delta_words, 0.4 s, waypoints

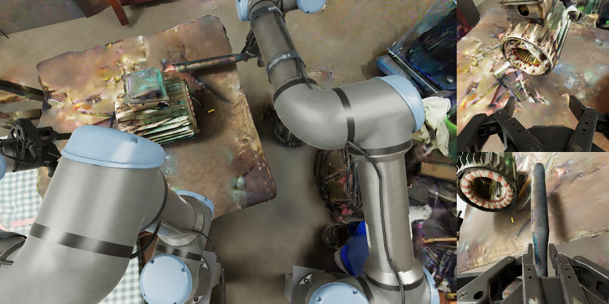R -12 885 631, -55 73 -41, -7 45 89, 29. L -474 803 294, 52 77 38, 59 0 -81, 87. Camera 975, -7 94 32, 100 8 0

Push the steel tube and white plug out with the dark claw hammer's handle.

R right 98 up 19 near 68 tipnear 14 ccw 4 tipright 4 close 29 L right 0 tipaway 0
